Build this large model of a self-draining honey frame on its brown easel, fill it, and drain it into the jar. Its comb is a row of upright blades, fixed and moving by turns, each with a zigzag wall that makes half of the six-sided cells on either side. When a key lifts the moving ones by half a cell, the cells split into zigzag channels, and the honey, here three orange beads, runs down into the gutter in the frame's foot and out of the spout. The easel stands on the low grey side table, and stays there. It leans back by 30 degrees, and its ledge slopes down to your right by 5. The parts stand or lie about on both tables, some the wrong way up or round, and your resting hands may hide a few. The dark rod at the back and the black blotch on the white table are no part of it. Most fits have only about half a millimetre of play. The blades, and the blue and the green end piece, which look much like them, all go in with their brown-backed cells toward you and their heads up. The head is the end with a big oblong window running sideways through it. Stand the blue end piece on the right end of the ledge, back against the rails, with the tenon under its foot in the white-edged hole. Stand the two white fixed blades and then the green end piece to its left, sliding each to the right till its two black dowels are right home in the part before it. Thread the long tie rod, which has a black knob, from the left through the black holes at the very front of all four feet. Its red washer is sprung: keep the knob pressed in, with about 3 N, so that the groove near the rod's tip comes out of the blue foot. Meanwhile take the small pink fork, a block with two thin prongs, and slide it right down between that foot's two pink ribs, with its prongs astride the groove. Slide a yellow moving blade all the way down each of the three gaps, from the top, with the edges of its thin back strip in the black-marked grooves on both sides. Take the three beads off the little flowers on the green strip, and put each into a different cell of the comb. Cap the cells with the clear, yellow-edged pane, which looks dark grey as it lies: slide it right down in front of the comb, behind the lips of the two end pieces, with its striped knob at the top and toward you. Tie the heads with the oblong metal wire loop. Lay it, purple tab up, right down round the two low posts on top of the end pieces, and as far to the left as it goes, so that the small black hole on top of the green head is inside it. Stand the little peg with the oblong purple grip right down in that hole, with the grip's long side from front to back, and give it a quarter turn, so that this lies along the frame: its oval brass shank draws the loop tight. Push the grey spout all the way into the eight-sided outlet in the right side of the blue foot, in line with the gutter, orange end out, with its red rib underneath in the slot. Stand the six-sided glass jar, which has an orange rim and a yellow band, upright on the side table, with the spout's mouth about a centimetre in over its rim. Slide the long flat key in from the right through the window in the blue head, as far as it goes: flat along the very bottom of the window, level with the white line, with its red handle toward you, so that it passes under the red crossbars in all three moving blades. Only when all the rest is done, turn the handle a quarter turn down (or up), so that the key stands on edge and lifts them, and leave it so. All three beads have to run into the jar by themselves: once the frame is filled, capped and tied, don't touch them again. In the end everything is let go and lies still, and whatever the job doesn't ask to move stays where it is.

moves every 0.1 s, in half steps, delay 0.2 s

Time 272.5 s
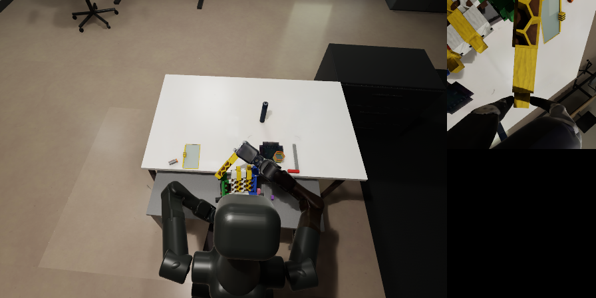C558 R526759401471576558420447529019e603759335 L536816358550508586564564457000e451759346

L507504514
L509502513e517488507
L507502510e517486507
L505498508
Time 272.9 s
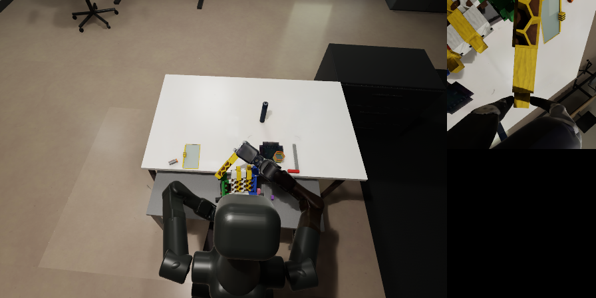C558 R526759401471576558420447529019e603759335 L537817360549508587564564458000e453758347

L500500504
hold
hold
hold
